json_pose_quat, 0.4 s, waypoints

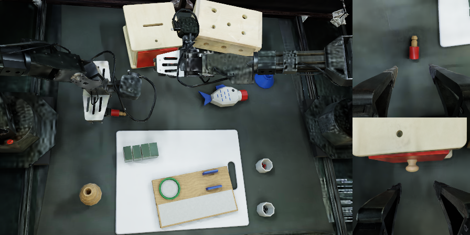R 165 69 91, 45 28 -85, 16 -96 -23, 47. L 57 231 66, 0 -31 -95, -100 8 -3, 45. Camera -252 200 863, 32 -18 -93, -6 -98 17
{"right": {"position": [0.165, 0.069, 0.091], "rotation": [0.134, -0.960, -0.052, -0.242], "gripper": 0.047}, "left": {"position": [0.057, 0.231, 0.066], "rotation": [0.106, 0.668, -0.727, 0.115], "gripper": 0.045}}

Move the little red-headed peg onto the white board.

{"right": {"position": [0.167, 0.073, 0.097], "rotation": [0.142, -0.958, -0.050, -0.245], "gripper": 0.046}, "left": {"position": [0.055, 0.232, 0.062], "rotation": [0.095, 0.660, -0.740, 0.083], "gripper": 0.044}}
